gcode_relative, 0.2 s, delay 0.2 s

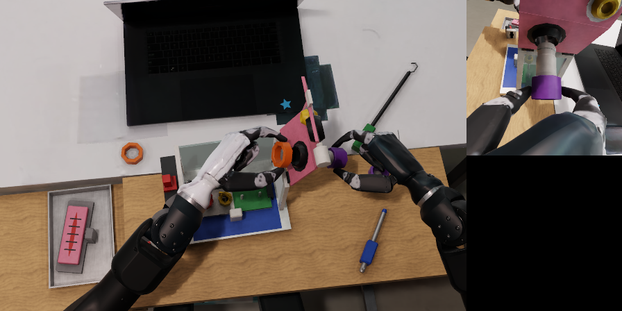R 491 -180 154, 8 91 -42, 98 2 22, 33, tips 10 90 163, 11 146 178, -5 100 117, -19 108 113, -38 117 111. L 482 -79 199, -4 -99 -15, 89 -10 44, 40, tips 10 98 159, 11 161 162, 26 112 111, 34 109 111, 57 108 108. Camera 117 6 1117, 37 -1 -93, -3 -100 0

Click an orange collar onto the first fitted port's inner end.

T1 G91 G1 X-0.5 Y6.9 Z4.0 A0.1 B0.1 C0.2 S0.0
T2 G91 G1 X1.2 Y-1.0 Z0.2 A0.0 B0.0 C0.0 S0.0
